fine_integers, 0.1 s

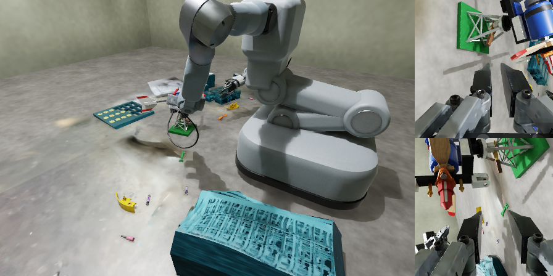R 330 -191 226, 39 84 -37, -23 -30 -93, 27. L 330 238 275, 54 -62 -57, 13 -61 78, 11. Camera -277 1069 770, 41 -73 -54, -87 -49 1
32996,-19073,22605,-18892,5000,-2297,2724,33049,23798,27490,21892,4534,5824,1126

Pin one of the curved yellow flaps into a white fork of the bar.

32094,-20826,21889,-19394,5105,-2419,2664,32523,26038,26678,22310,4611,6097,1126
